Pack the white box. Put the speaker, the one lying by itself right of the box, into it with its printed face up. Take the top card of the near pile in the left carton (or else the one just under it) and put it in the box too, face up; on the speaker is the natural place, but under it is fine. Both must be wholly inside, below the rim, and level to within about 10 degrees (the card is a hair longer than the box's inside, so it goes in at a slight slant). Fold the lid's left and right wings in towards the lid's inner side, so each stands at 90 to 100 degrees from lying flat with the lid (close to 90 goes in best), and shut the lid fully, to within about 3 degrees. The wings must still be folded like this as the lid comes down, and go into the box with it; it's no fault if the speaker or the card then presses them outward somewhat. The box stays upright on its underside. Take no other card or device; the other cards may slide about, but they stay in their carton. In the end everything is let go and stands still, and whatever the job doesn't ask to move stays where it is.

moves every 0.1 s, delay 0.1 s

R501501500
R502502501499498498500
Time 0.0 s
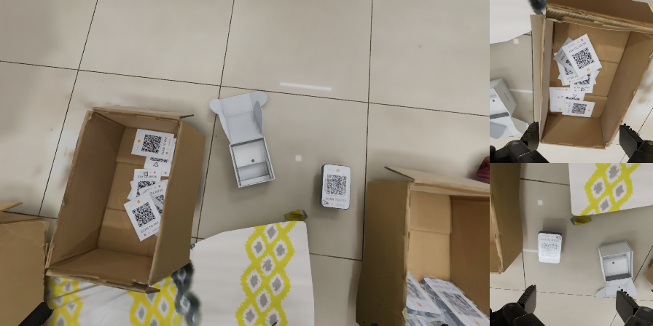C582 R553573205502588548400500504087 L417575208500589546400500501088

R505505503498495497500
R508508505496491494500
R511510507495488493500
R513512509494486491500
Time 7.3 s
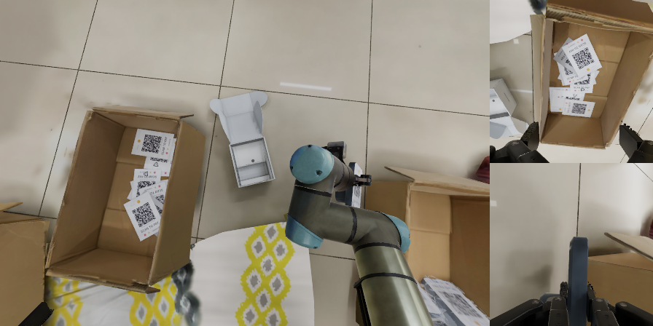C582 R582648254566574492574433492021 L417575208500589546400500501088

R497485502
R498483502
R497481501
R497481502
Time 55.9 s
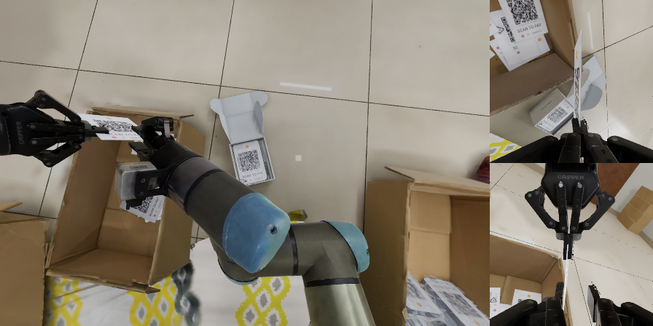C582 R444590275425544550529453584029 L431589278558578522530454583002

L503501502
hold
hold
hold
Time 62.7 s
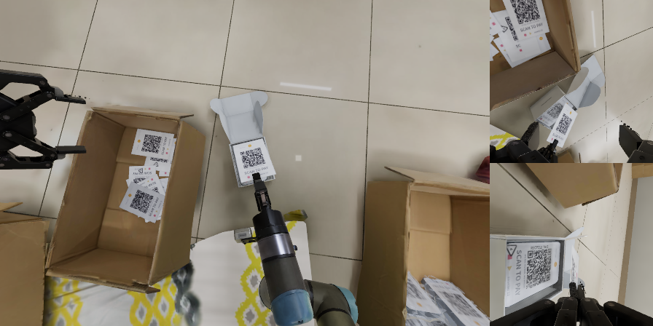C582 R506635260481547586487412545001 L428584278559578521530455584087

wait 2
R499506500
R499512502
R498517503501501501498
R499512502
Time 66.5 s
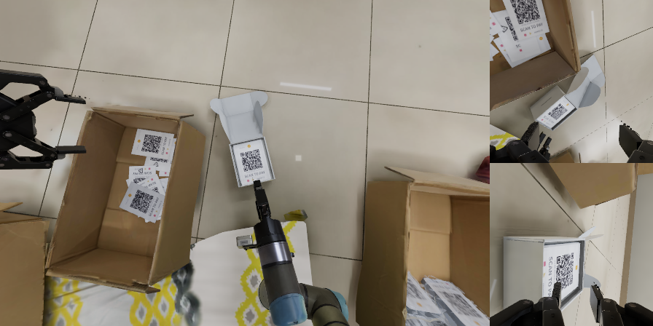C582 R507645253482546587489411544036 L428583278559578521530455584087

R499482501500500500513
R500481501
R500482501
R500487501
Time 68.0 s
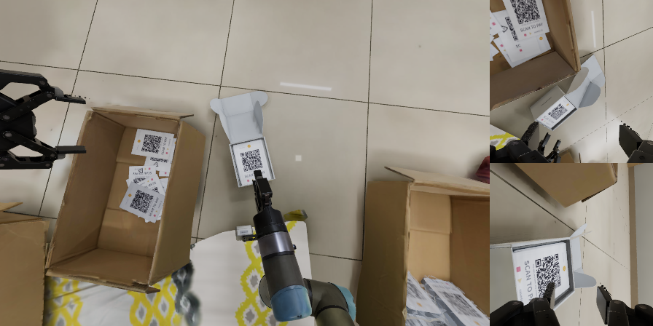C582 R506640261482550585504414551050 L428583278559578521530455584087

R492512535487512519500
R489513537486514520500
R488512538485516521500
R485512538484517521500
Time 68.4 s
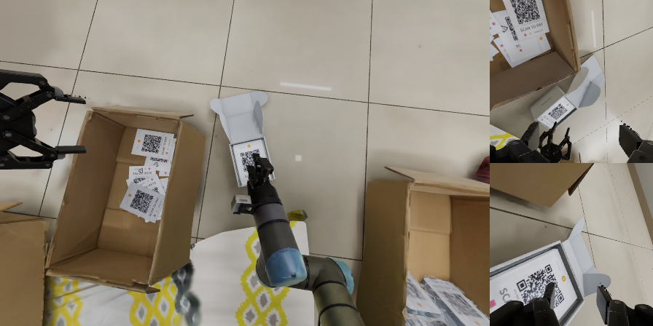C582 R503644273481559579532428561050 L428583278559578521530455584087

R484510537484518520500
R481509536484519519500
R480507534484519519500
R478506532484520518500
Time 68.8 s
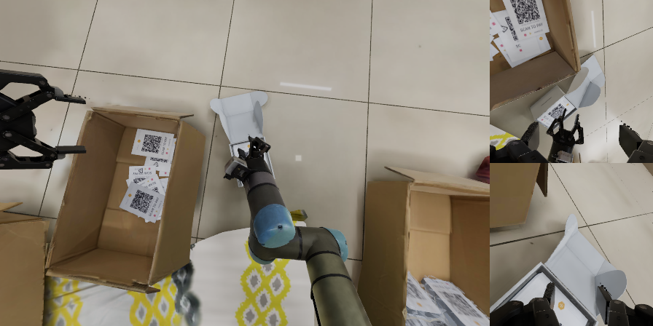C582 R498648287482569570562452563050 L428583278559578521530455584087

R478505528485520516500
R477503525485520514500
R478502521486520513500
R479500519487519512500
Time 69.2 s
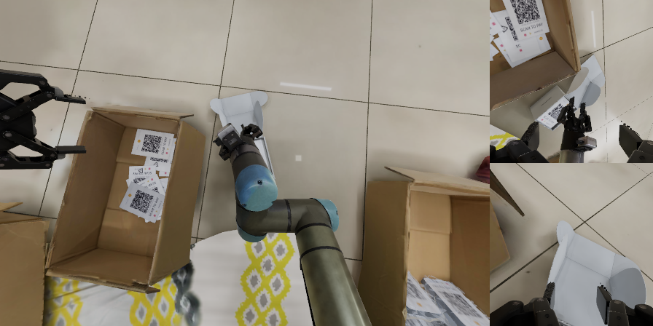C582 R490649297484578560583478551050 L428583278559578521530455584087

R480500515489518510500
R482499513490515508500
R483499509491513506500
R487499507493511505500
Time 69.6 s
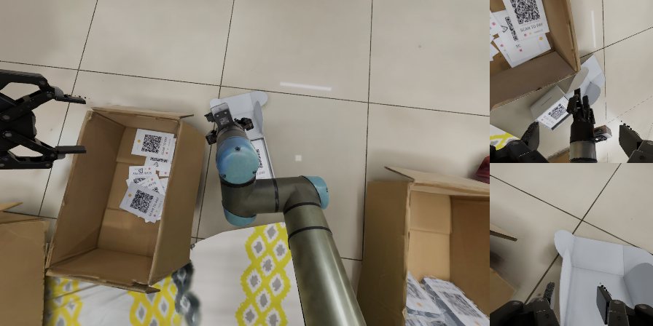C582 R483648302486584552594495533050 L428583278559578521530455584087

R490499504495508503500
R494500503497505502500
R497500501
R498501500
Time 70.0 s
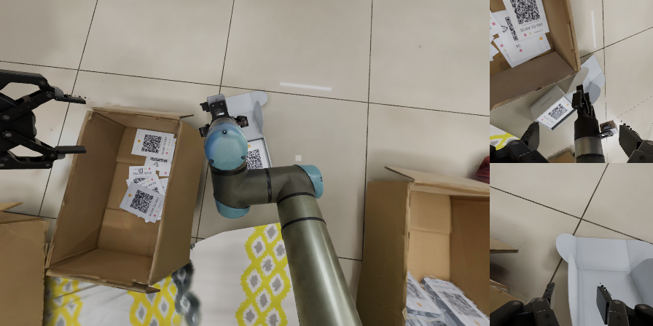C582 R480648304487587548597501525050 L428583278559578521530455584087

hold
hold
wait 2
R501506503500500500488
R502511507500500500488
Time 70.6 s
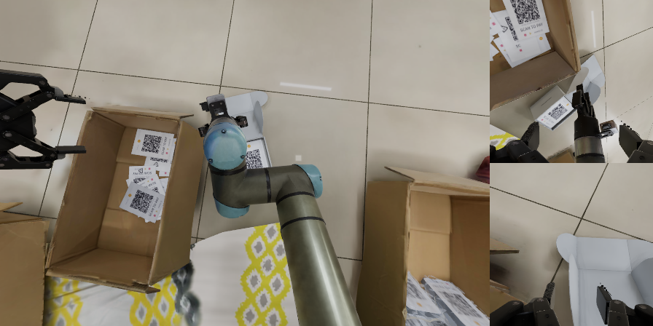C582 R480648304487587548597501524049 L428583278559578521530455584087

R504514510500500500489
R503509507
R503509506500500499488
R503510507501500499488
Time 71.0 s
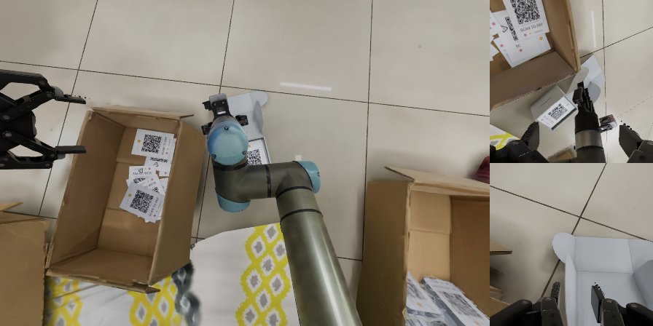C582 R480652307487587548597501524037 L428583278559578521530455584087

R503511507500500499489
R501507505500500500486
R501503503500500500486
R501503502500500500475
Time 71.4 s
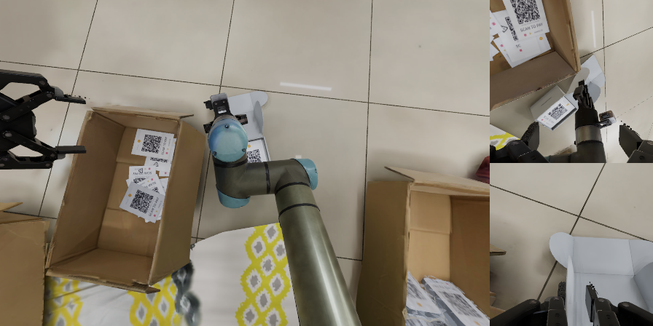C582 R481655309488587548597500524018 L428583278559578521530455584087

R501502501500500500488
R501502501500500500489
hold
hold
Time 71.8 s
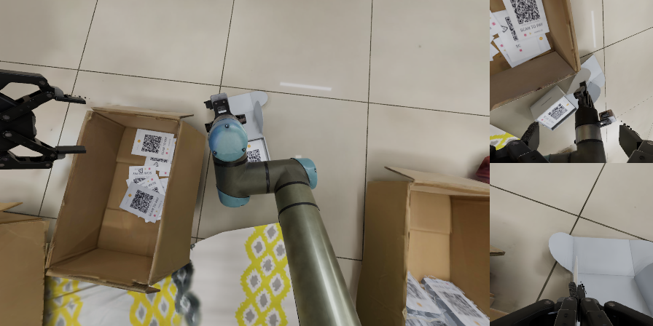C582 R481655309488587548597500524002 L428583278559578521530455584087

hold
R501500500500500500514
R501499500500500500510
R501493500500500500529
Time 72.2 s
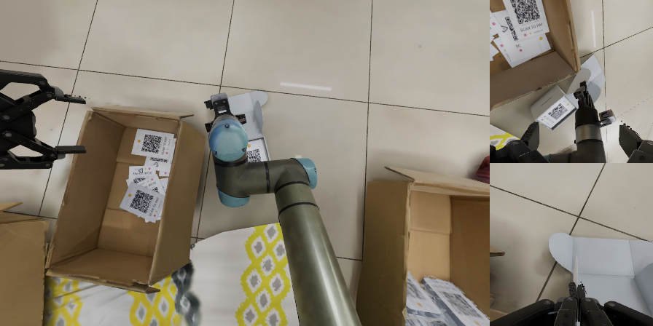C582 R481655309488587548597500524008 L428583278559578521530455584087

R500487500500500500517
R500481500500500500517
R500484501501500500505
R500484500501500500519
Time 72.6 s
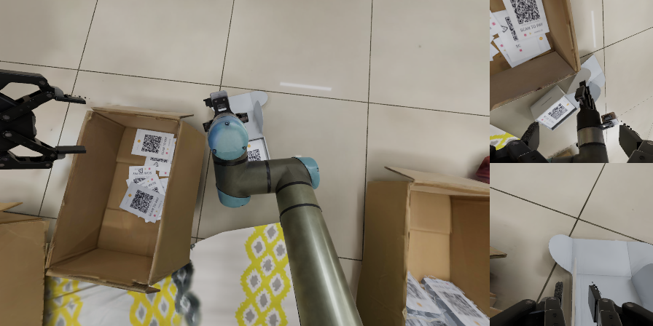C582 R481652309488587548597500524031 L428583278559578521530455584087

R500483500501500500519
R500480500500500500519
R500485501500500500507
R500491501
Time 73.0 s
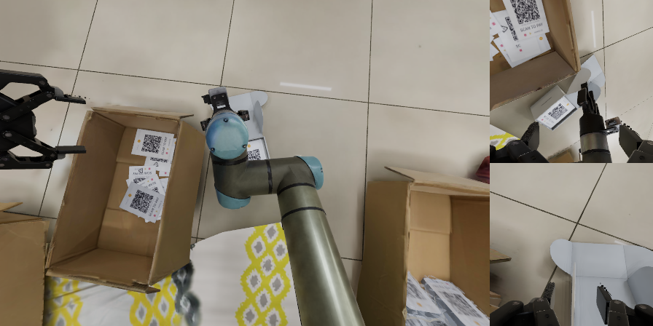C582 R481647309488587548597500524050 L428583278559578521530455584087

R500495500
R500496500
R500496501
R500498501
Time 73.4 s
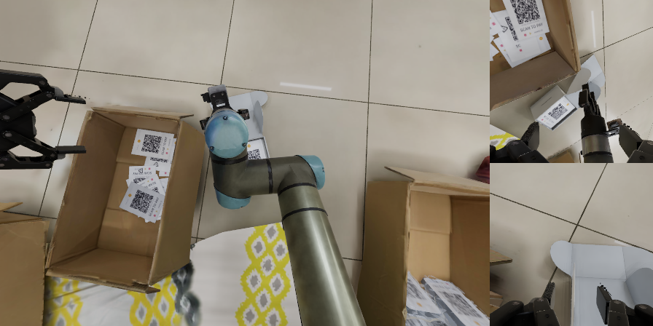C582 R481646309488587548597500524050 L428583278559578521530455584087

hold
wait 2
R502501502
R506503509497500499500
R512507519493500498500
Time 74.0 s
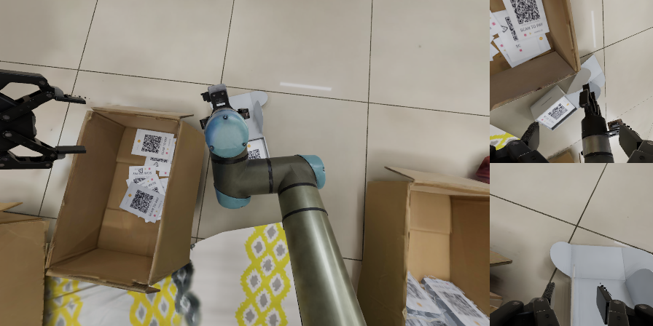C582 R482646309488587548597500524050 L428583278559578521530455584087

R519512527490500496500
R525515531488500495500
R529516531486500495500
R532516529484499495500
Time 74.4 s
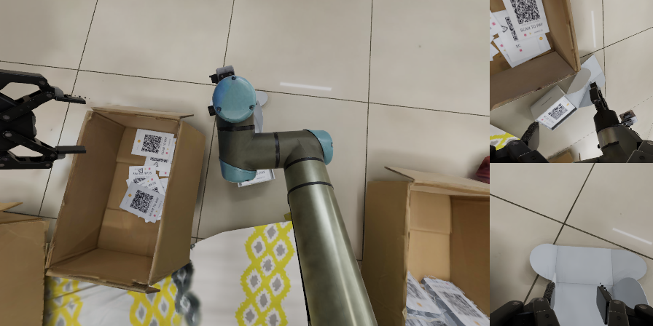C582 R488649319492592537597498525050 L428583278559578521530455584087

R534516523484499495500
R533515517484499496500
R531513511486499497500
R527511507487499497500
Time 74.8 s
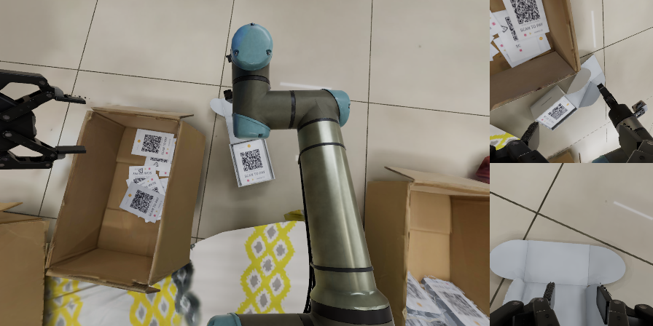C582 R500653327497598518597498526050 L428583278559578521530455584087

R521509503490499497500
R513506501493500498500
R506504499
R501503500
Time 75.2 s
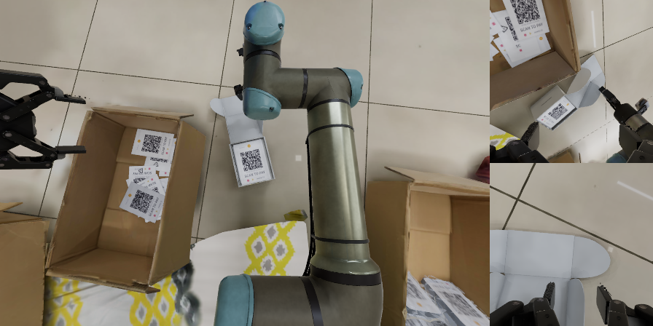C582 R507655328500600507596498527050 L428583278559578521530455584087

R500503500
R500503500
R500503500
R500503500
R500502500
hold
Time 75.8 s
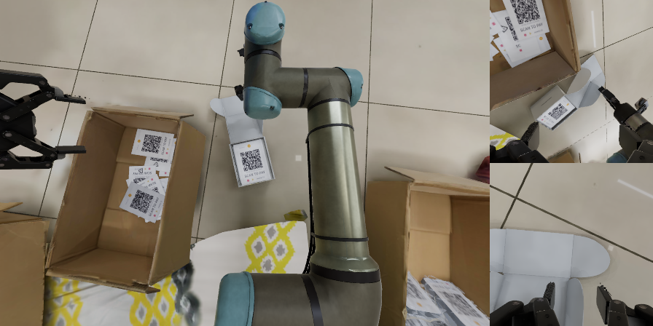C582 R507656328500600506596498527050 L428583278559578521530455584087

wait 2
R495498497502500501500
R490496493504500502500
R486494490506500503500
R485492490506500502500
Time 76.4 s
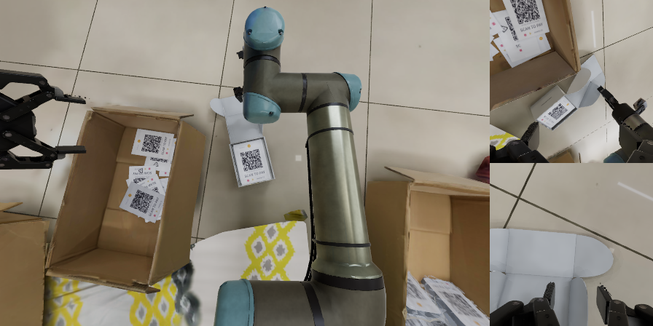C582 R506656327499600509596499527050 L428583278559578521530455584087

R486493490506501502500
R486492490505501502500
R486492490506501503500
R488493492505500502500
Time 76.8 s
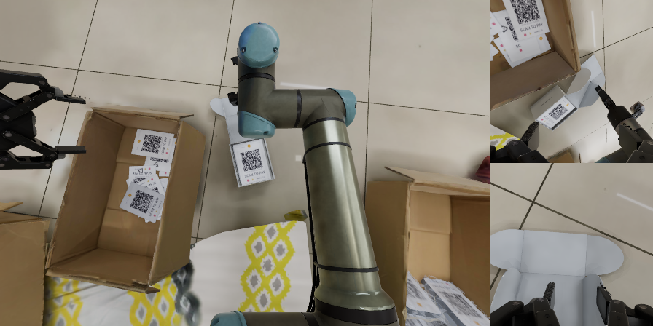C582 R501654323496599516597499526050 L428583278559578521530455584087

R488494492505500502500
R488493492505500502500
R486493490505501502500
R486493490505501502500
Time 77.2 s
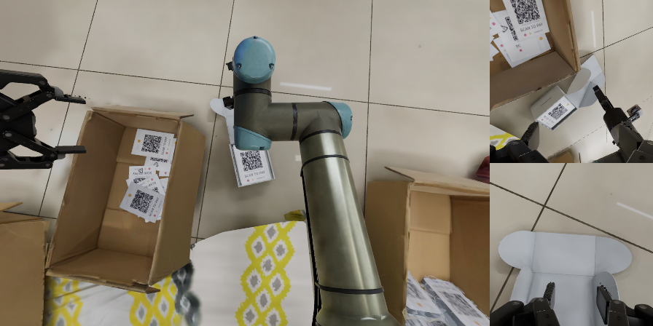C582 R497652320494597522597500525050 L428583278559578521530455584087

R486493490505501502500
R486493490506500502500
R486492490506500502500
R488494492505500502500
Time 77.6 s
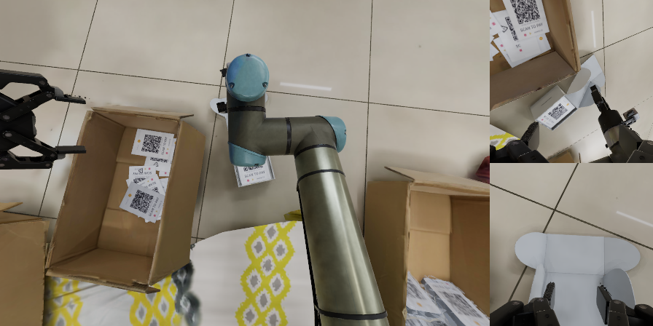C582 R493650317492595529597501524050 L428583278559578521530455584087

R488494491504501502500
R487495491505501502500
R485494489506501502500
R486495490506500503500
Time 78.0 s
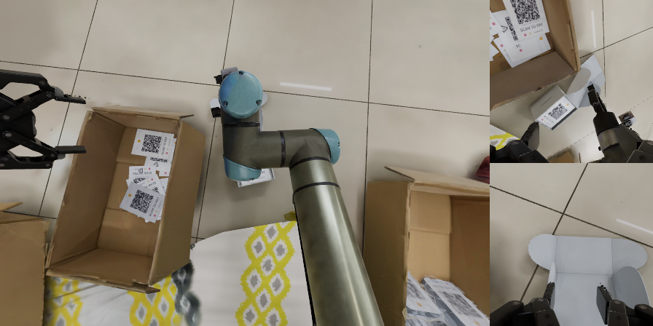C582 R488649314490593535597501523050 L428583278559578521530455584087

R486494490506500503500
R486495490506500502500
R488501491506501502487
R490507492505501502487
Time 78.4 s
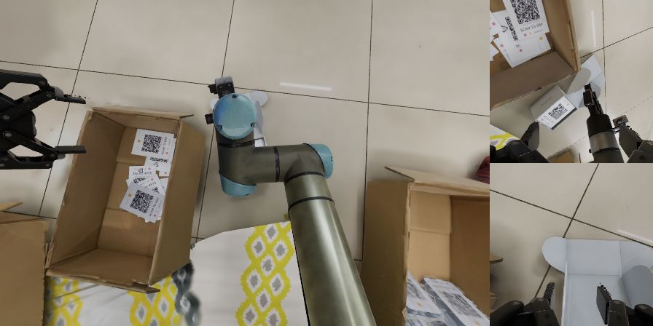C582 R484648311488590542597503523049 L428583278559578521530455584087

R493509494504500502488
R495510496504500501487
R498512498503500500487
R499514499503500500488
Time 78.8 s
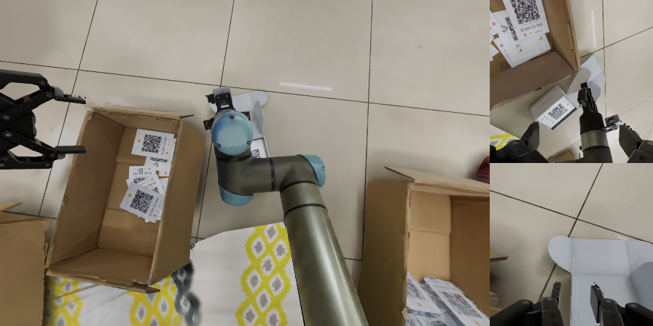C582 R482651309486587547597503523030 L428583278559578521530455584087

R499512499501500500487
R499509499501500501488
R499505500500500501476
R499505500500500500488
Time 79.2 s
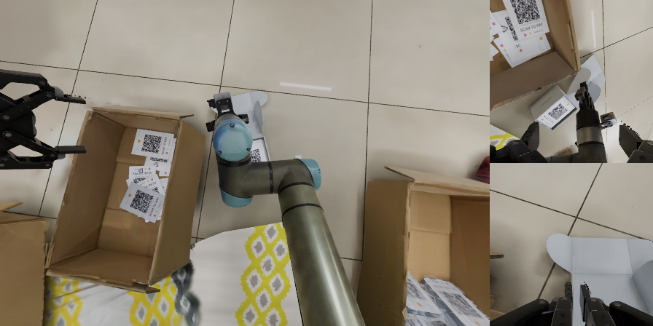C582 R482655309486586548597503523011 L428583278559578521530455584087

R500503501499500500489
hold
R499501499
hold
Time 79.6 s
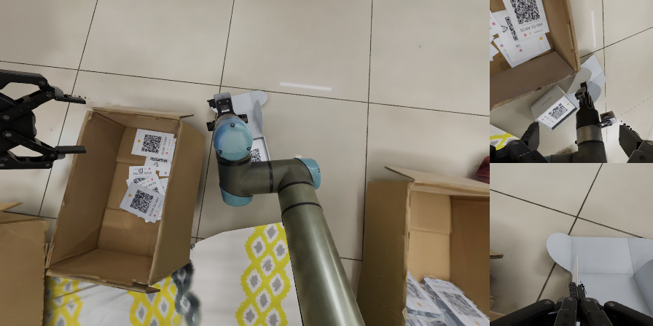C582 R482655309486587548597503523002 L428583278559578521530455584087

R500501499500500500514
R500500499500500500510
R500494499499500500523
R500486500498500500512
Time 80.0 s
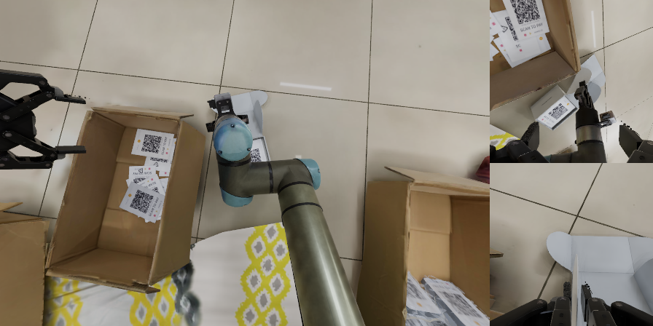C582 R482656309486587548597503523014 L428583278559578521530455584087

R500480501498500499513
R500484502
R502485503498499499514
R504485504497499499514
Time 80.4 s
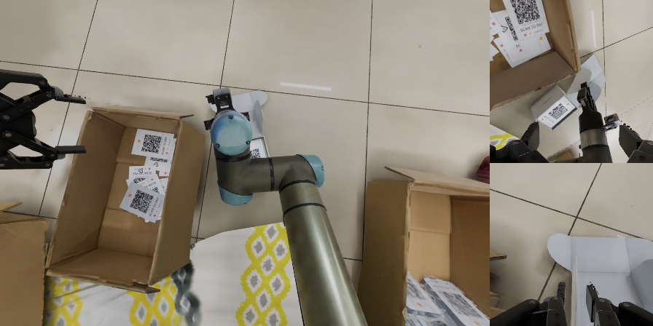C582 R482652309487588545597503523027 L428583278559578521530455584087

R505483505496499499513
R509491508496500498500
R511496510496500498500
R514501511495499498500
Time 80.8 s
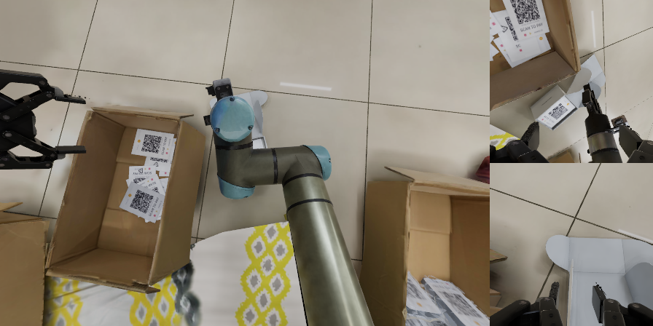C582 R484648310488591540597503523040 L428583278559578521530455584087

R514503510495499498500
R514503511494499498500
R514503511495500497500
R514503511495500497507
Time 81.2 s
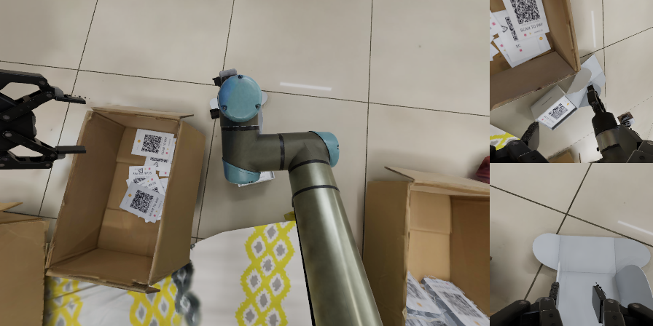C582 R488649314490594534597502524040 L428583278559578521530455584087

R514503510495499498507
R513504511495499498506
R514504510495499498500
R513505510495500497500
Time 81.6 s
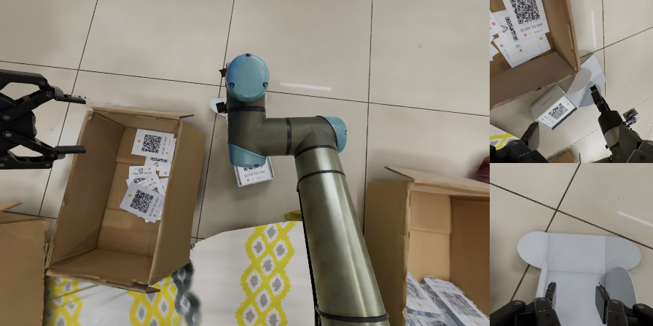C582 R493650317492596527597501525047 L428583278559578521530455584087

R514504510495500498500
R513504511495500498500
R512503509496499498500
R510503508496499498500
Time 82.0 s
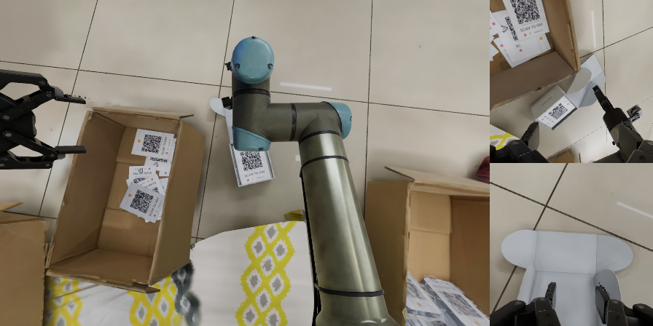C582 R497652321494598521597500525047 L428583278559578521530455584087

R509503507497499498500
R509503508497500499500
R509502507497500499500
R508502506497500499500
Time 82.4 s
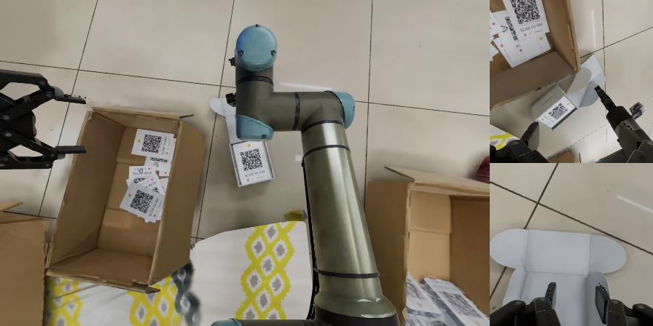C582 R500653323496599516597500526047 L428583278559578521530455584087

R507502505
R507502505498499499500
R507501505
R506501505498500499500
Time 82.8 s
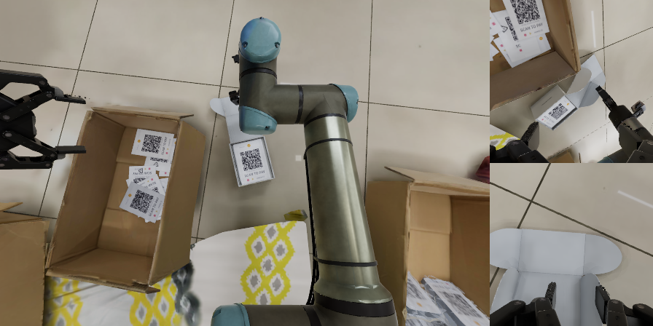C582 R503654325497599513596500526047 L428583278559578521530455584087

R505501504
R504501504498500499500
R504501503
R504501503
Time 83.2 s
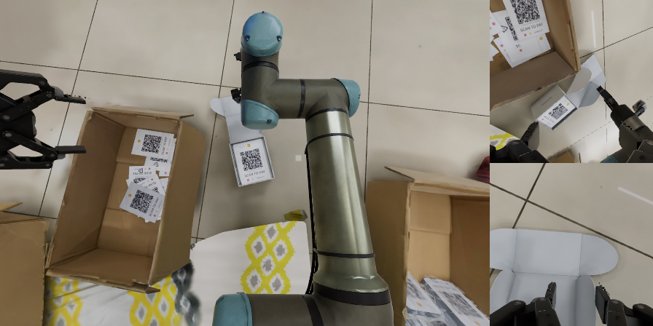C582 R504655326498599511596499526047 L428583278559578521530455584087

R504500503499500499500
R504500503
R503500503
R503501502
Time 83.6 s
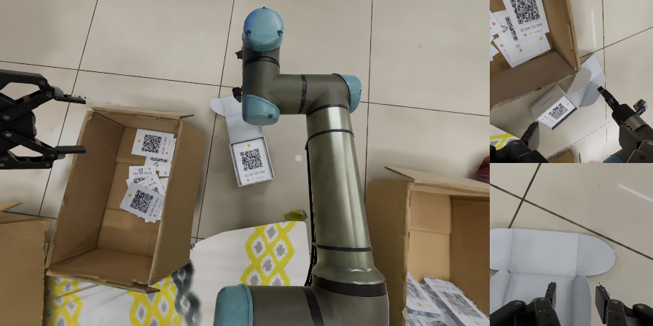C582 R505655326498600509596499527047 L428583278559578521530455584087

R503501503499500499500
R503500502
R503500503
R502500502
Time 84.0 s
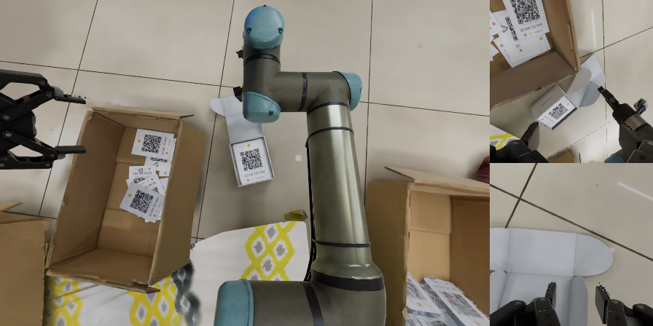C582 R506656327499600508596499527047 L428583278559578521530455584087

R503500503499500500500
R503500502
R503500503
R502500502
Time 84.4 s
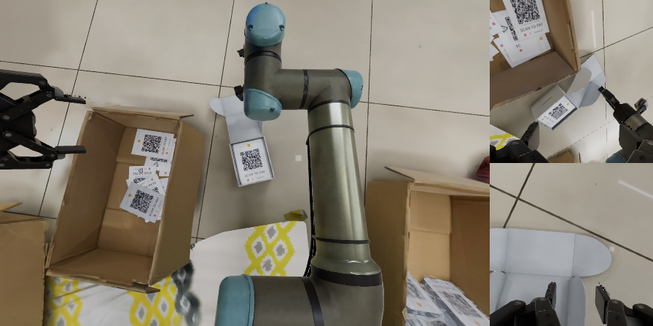C582 R507656328499600507596499527047 L428583278559578521530455584087

R502500502
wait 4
R498499500
R492498499503500500500
R484497498507500501500
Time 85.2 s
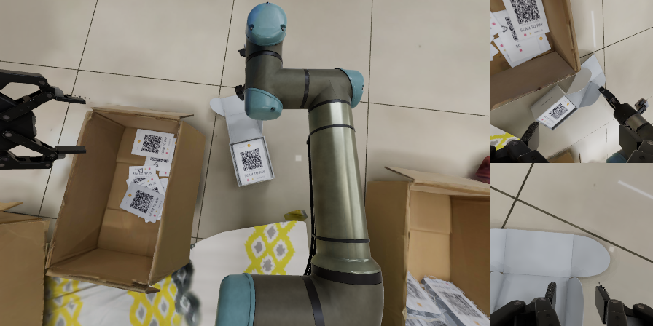C582 R507656328499600508596499527047 L428583278559578521530455584087

R475494494510501502500
R469489489513501503500
R465488483514501504500
R463486476516501504500
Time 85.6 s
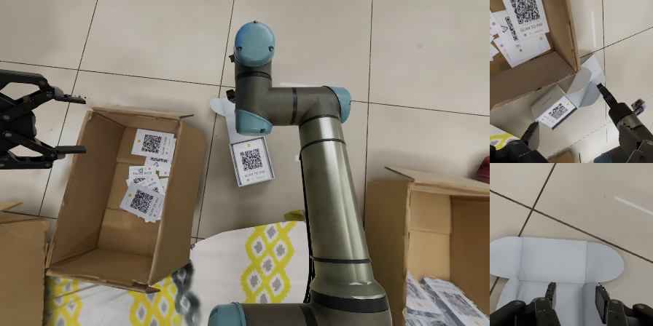C582 R499655326497598520597498525047 L428583278559578521530455584087

R464485470516501505500
R465484464515501505500
R469485462514500506500
R474486463512500505500
